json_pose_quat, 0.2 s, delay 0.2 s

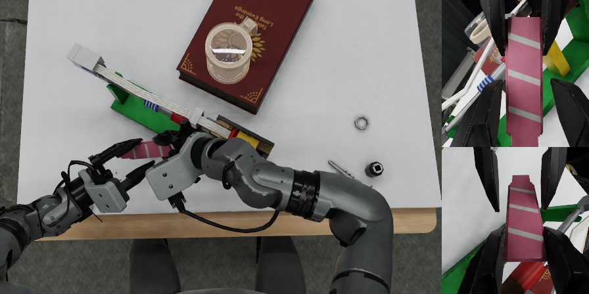R 275 78 156, 24 66 -71, 75 35 57, 31. L 270 113 136, 55 -81 -21, -74 -35 -57, 41. Camera 125 -11 952, 18 -1 -98, -4 -100 0
{"right": {"position": [0.275, 0.078, 0.156], "rotation": [0.054, -0.430, -0.818, -0.377], "gripper": 0.031}, "left": {"position": [0.270, 0.113, 0.136], "rotation": [0.112, 0.542, -0.557, 0.619], "gripper": 0.041}}

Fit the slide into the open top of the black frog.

{"right": {"gripper": 0.000}, "left": {"position": [0.262, 0.122, 0.138], "rotation": [0.110, 0.541, -0.558, 0.619], "gripper": 0.042}}
